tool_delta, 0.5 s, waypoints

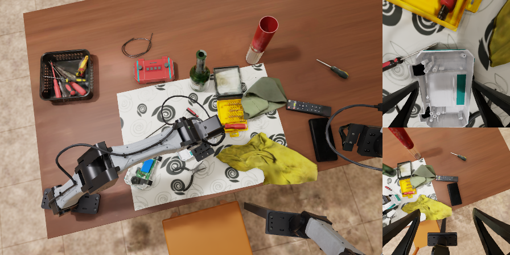R 435 631 128, 3 87 49, 99 2 -10, 98. L 25 920 159, 15 98 12, 49 3 -87, 98. Camera 946, 0 98 22, 100 0 0

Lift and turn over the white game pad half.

R500500500 L499500503500500500500
